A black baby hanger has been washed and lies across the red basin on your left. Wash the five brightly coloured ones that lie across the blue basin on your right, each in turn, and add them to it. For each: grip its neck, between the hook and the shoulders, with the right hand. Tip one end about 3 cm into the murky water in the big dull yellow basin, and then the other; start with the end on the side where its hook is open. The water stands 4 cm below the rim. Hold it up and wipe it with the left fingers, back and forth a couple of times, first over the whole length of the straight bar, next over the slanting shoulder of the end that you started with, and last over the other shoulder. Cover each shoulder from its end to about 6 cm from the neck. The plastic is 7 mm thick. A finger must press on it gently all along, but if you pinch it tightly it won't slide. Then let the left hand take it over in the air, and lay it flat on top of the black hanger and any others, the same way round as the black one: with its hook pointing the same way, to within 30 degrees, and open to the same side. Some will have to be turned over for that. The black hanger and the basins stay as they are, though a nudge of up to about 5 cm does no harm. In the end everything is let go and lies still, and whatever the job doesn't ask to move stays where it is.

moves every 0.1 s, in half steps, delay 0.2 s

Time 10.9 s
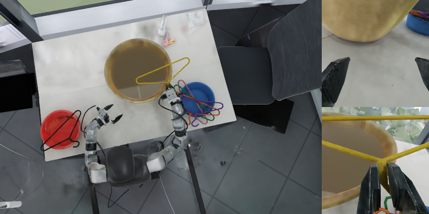C578 R506812348470525592592481535010e525822271 L433846320571524566570479432086e402838244

R412488520513496492490
R439492514509498493490
R437490510511500490490
R429486509513500490490
R409482510515496490490
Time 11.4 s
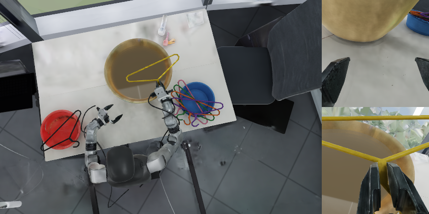C578 R493812351470521593591476534010e519824276 L433846320571524566570479432086e402838244

R438486508511498492490
R436488504511498492490
R428484503513500492490
R410478504517498491490
R436484502511500492490
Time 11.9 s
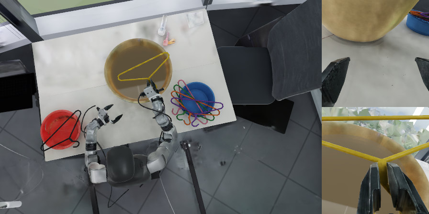C578 R480811353470517594589469534010e512824280 L433846320571524566570479432086e402838244

R466488501522496450490
R486488500534492408490
R481492497541484378490
R473492496543482374490
R477494496529486416490
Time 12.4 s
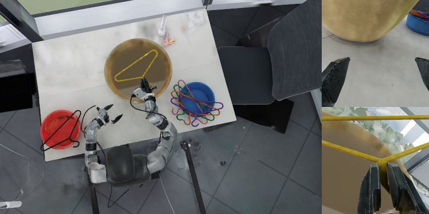C578 R474809354473514595570435529010e512820283 L433846320571524566570479432086e402838244

R479496495514492461490
R483492497507496493490
R490480500508498499490
R490476500495502545490
R490476500482508588490
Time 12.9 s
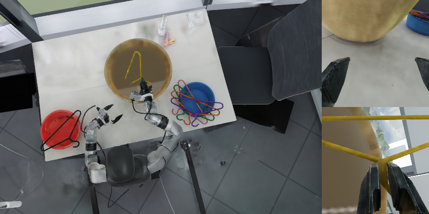C578 R473811354472515595532408524010e516812284 L433846320571524566570479432086e402838244

R498478502469514622490
R509478505465518627490
R509480503464516627490
R509484503463514625490
R511488502463514625490
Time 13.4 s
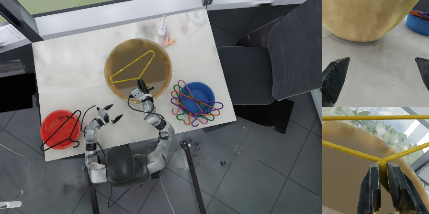C578 R469810353470513594584457533010e506824283 L433846320571524566570479432086e402838244

R504492501461512626490
R500492500463512625490
R496492499463510623490
R489494496465506623490
R483492495465506623490
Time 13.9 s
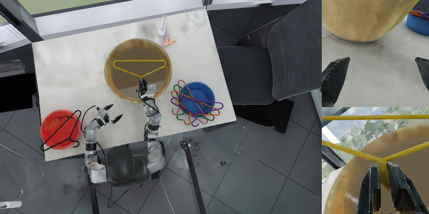C578 R471808354472513595582555517010e484829280 L433846320571524566570479432086e402838244

R483488495480502580490
R485486496493498535490
R479480495505494505490
R467470495510490498490
R465466495525484454490
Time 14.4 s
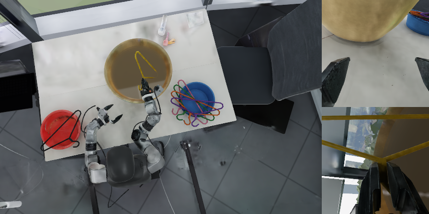C578 R473810354473515595533594494010e471824279 L433846320571524566570479432086e402838244

R465468493536478407490
R467476493543478374490
R463476494544478369490
R458484492542476370490
R463484494542478370490
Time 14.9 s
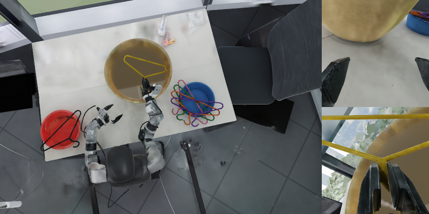C578 R474809354473513595575566512010e481828280 L433846320571524566570479432086e402838244

R471488495539482378490 L490474512504492501460
R468494493535482387490 L479448524509486503460
R479496495527488417490 L477442524510486500460
R465486495528490447490 L476436526512484502465
R451470498532490471490 L474430526513482504477
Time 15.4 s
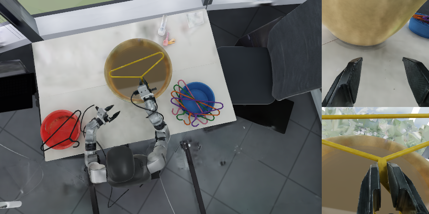C578 R472809354471514595592476531010e502827283 L432842322568523569573481434046e402838245

R459464498530492483490 L477436524511484504491
R464464500530494485490 L477434522511482506500
R464462500532494485490 L475430522511480508500
R467462499530494485490 L477436520511482506500
R465462497530494485490 L477436518511482508500
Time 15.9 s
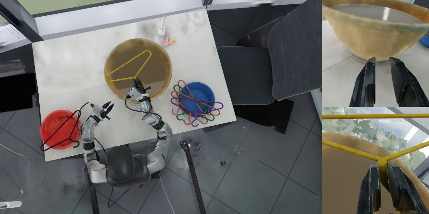C578 R463807353465504594581451532010e505824283 L427829328559519579581489442018e401835249

R463460496534494484490 L477430518512478510500
R467464495530494487490 L482438515510482511500
R467464493532494485490 L480436513510480513500
R462460490536492484490 L478432514512478514500
R472464492530494487490 L483446509510482513500
